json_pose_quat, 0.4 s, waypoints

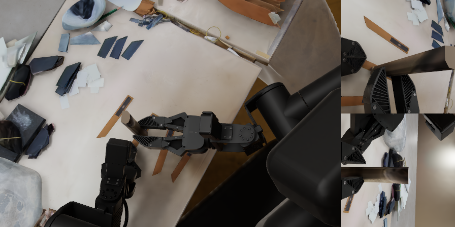R 347 123 76, 67 69 -26, 71 -70 -6, 24. L 339 169 19, 44 -47 -76, -73 -68 0, 0. Camera 147 192 1205, 16 -13 -98, -62 -79 0
{"right": {"position": [0.347, 0.123, 0.076], "rotation": [0.254, -0.739, -0.289, -0.553], "gripper": 0.024}, "left": {"position": [0.339, 0.169, 0.019], "rotation": [0.137, 0.860, -0.376, 0.318], "gripper": 0.000}}

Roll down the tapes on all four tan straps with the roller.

{"right": {"position": [0.349, 0.106, 0.070], "rotation": [0.250, -0.743, -0.291, -0.548], "gripper": 0.000}, "left": {"position": [0.336, 0.168, 0.017], "rotation": [0.136, 0.862, -0.373, 0.316]}}
